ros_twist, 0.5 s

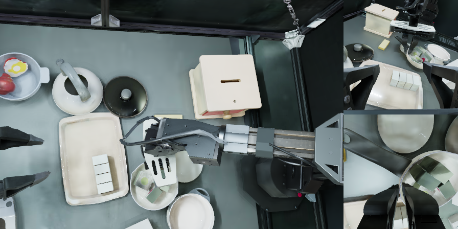R 41 -107 56, -16 -3 -99, -98 -13 16, 2. L 50 120 177, 14 -94 -30, -93 -23 28, 62. Camera 1 -1 774, 21 -22 -95, -5 -97 22

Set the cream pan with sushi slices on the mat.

right_twist: {linear: {x: -0.004, y: 0.001, z: -0.017}, angular: {x: 0.00, y: 0.00, z: 0.00}}
right_gripper: {position: 0.000}
left_twist: {linear: {x: 0.000, y: 0.000, z: 0.000}, angular: {x: 0.00, y: 0.00, z: 0.00}}
left_gripper: {position: 0.062}
